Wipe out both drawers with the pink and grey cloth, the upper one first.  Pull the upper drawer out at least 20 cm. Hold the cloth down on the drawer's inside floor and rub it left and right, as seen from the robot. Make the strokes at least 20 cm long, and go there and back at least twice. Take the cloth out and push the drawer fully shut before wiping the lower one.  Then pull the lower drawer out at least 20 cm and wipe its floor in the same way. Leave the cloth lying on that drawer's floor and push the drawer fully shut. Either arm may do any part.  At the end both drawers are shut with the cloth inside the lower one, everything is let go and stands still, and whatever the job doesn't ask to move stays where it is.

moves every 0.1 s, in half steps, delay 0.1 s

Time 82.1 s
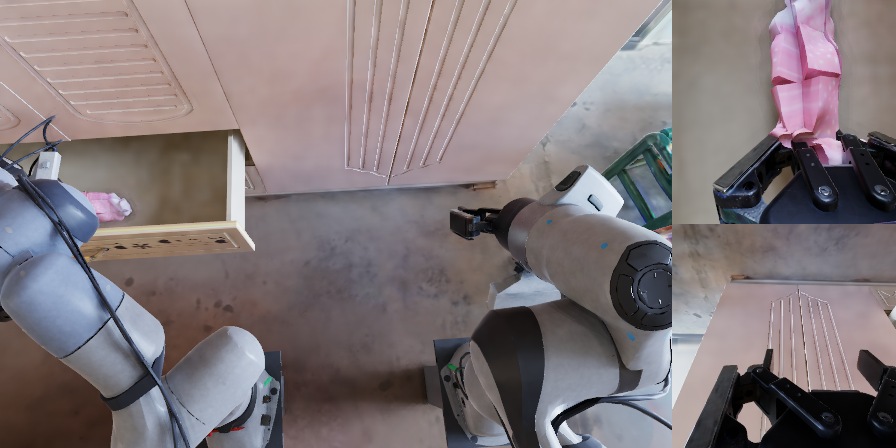C572 R557662305496587550400500493088e588653166 L325772347523597501504500400030e389642286

L603470484499494510490
L601470486499492510490
L601472488499492510490
L600474492501492510490
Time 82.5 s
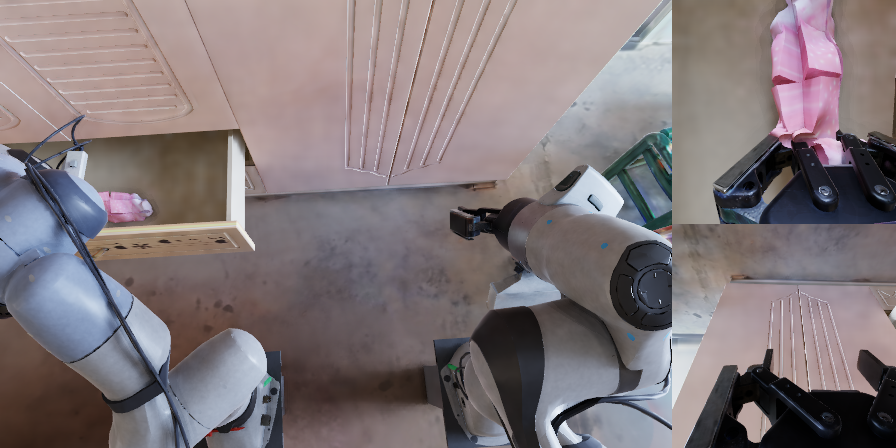C572 R557662305496587550400500493088e588653166 L340772347521598500503499400030e396633286

L596474493501492508490
L598474494501492508490
L600474494501492508490e561440484
L598474496501492508490e561444484
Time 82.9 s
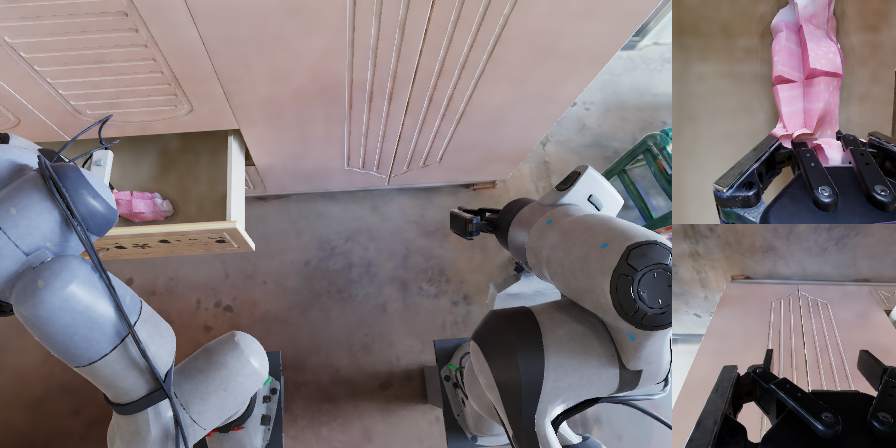C572 R557662305496587550400500493088e588653166 L354772347520598499503498400030e403628286

L599474498503492508490
L600474496503490508490
L594474495503490508490
L596474495503490508490
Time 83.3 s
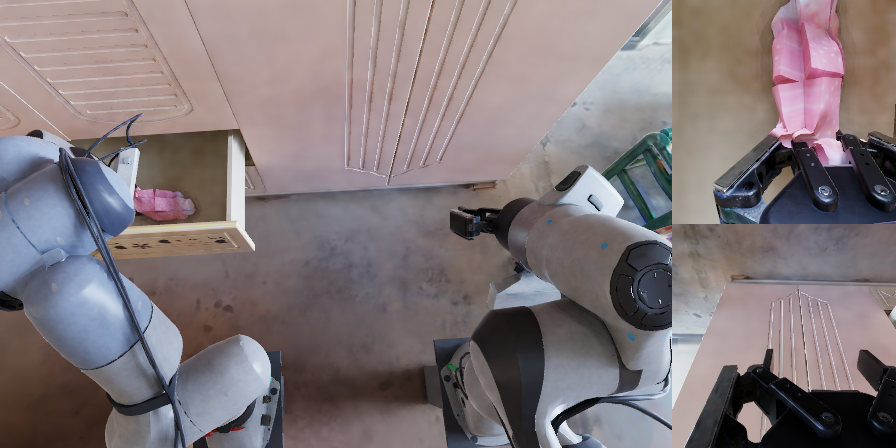C572 R557662305496587550400500493088e588653166 L368772348519598498503498400030e409624287

L599474498503490508490
L597474500505492509490
L601474500505492509490
L601474500505492507490
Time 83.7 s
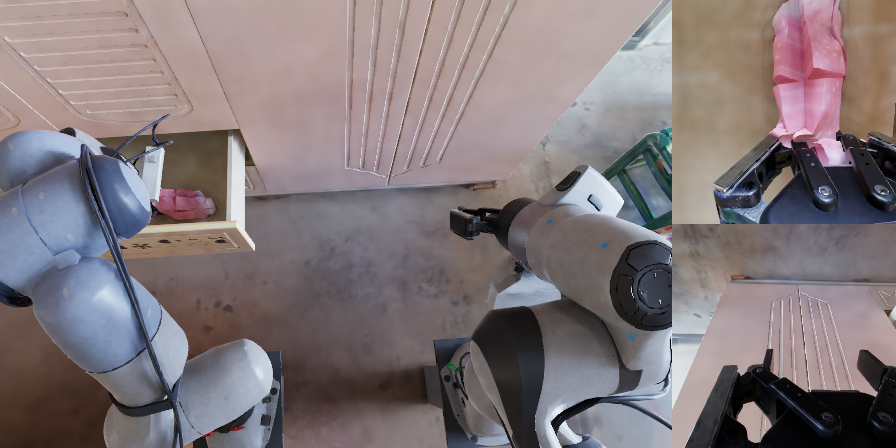C572 R557662305496587550400500493088e588653166 L382773349517599498503497400030e415621287

L599474500505492507490
L539476497505492507490
L480480495505490507490
L436482495505490507490
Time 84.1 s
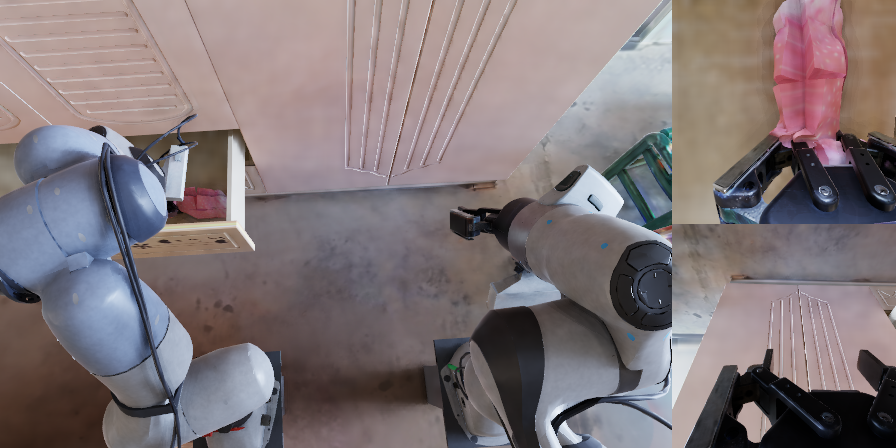C572 R557662305496587550400500493088e588653166 L393773349515599498503497400030e420619287

L406486495505490507490
L391490503505494507490
L390494509505498507490
L390498509503500506490
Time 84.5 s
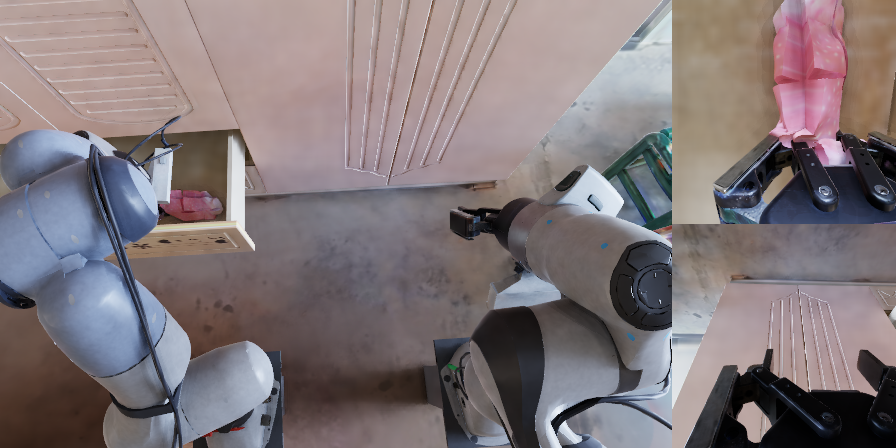C572 R557662305496587550400500493088e588653166 L383772347514599499507498400030e417619286

L390500509e468526512
L392498507e470526512
L390496509
L390496509501498506490
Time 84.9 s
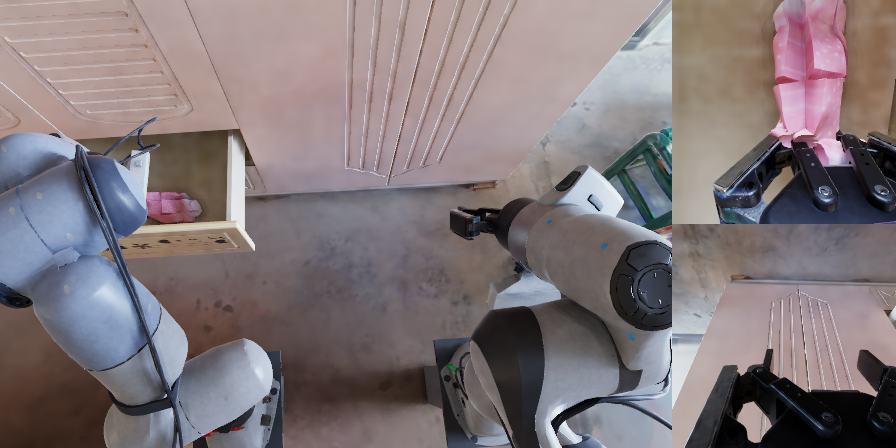C572 R557662305496587550400500493088e588653166 L369773346513599499506498400030e413622287

L392498509503498505490
L388498506503498506490
L386498506
L386498504
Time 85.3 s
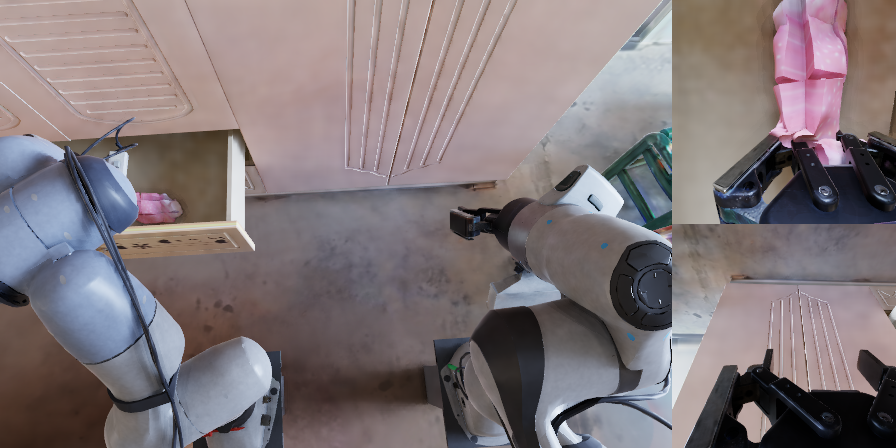C572 R557662305496587550400500493088e588653166 L355773346512599500507499400030e408626288

L384498504
L380500503501500506490
L382500504501500508490
L378500503499500508490
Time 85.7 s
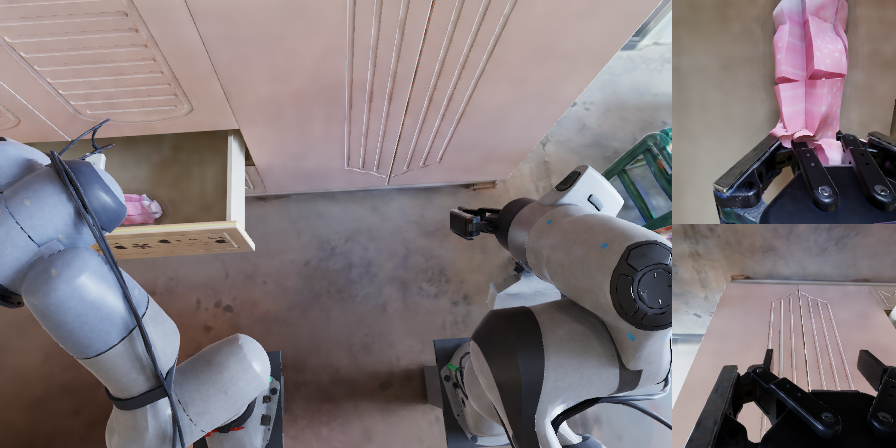C572 R557662305496587550400500493088e588653166 L342773346511599500507499400030e403630288

L377500501499500508490
L377498501499500508490
L373500498499500510490
L371500496499500510490
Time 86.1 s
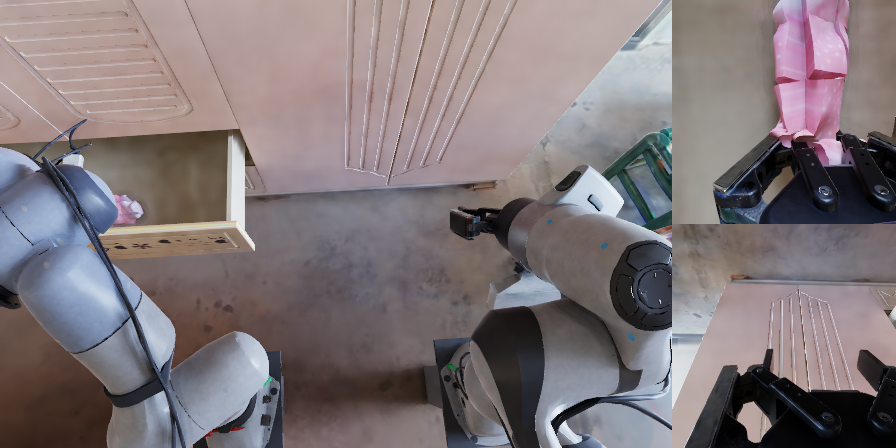C572 R557662305496587550400500493088e588653166 L329774345511599501507500400030e397636289

L374500494499500510490
L430496494499500510490
L487490494497502510490
L535484495497502510490e536462505
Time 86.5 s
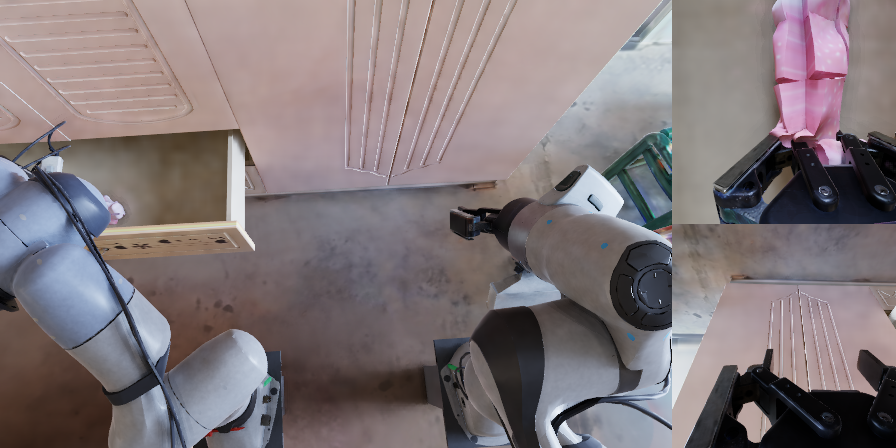C572 R557662305496587550400500493088e588653166 L317774345510599501508501400030e393642289

L565478495496500512490e552442503
L590474491496500512490
L607472485499496508490
L614474482499494506490
